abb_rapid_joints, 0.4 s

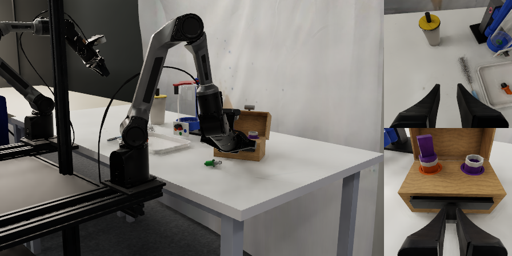R joints -35 111 -27 -61 -55 11, 352 -309 42, 78 39 -50, 44 -90 0, 14. L joints -7 48 -46 -1 49 2, 245 278 248, 67 -4 -74, -9 -100 -3, 25. Camera -523 -1103 349, 65 73 -20, 75 -66 0
T_ROB_R: MoveAbsJ [-34.6,111.5,-27.0,-60.7,-55.4,10.7], vmax, fine, tool0;
T_ROB_R: g_MoveTo 13.9;
T_ROB_L: MoveAbsJ [-7.2,48.4,-45.8,-1.5,49.4,1.6], vmax, fine, tool0;
T_ROB_L: g_MoveTo 25.0;

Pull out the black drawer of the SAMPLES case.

T_ROB_R: MoveAbsJ [-39.1,110.6,-24.7,-64.6,-56.6,9.5], vmax, fine, tool0;
T_ROB_R: g_MoveTo 0.0;
T_ROB_L: g_MoveTo 26.0;
